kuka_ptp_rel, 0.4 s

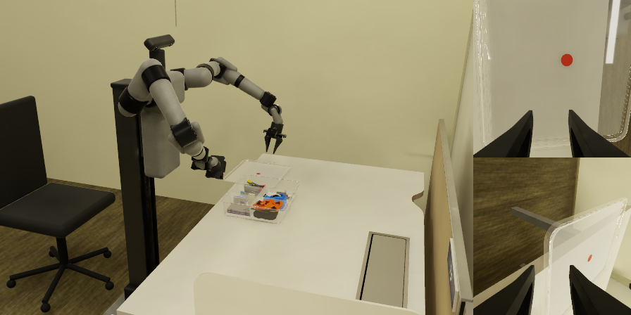R joints -48 17 -111 -103 -53 17 -15, 177 176 51, 5 72 -69, -2 69 72, 31. L joints -9 93 -21 -106 10 -3 -72, 330 409 107, -16 -27 -95, -98 -3 17, 31. Camera 943 -1638 850, -34 88 -34, 93 36 0

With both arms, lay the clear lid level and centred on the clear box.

R: GRIP(31.9)
L: PTP_REL {A1 5.02, A2 2.34, A3 -3.94, A4 10.25, A5 21.69, A6 4.67, A7 -2.08}
L: GRIP(32.1)
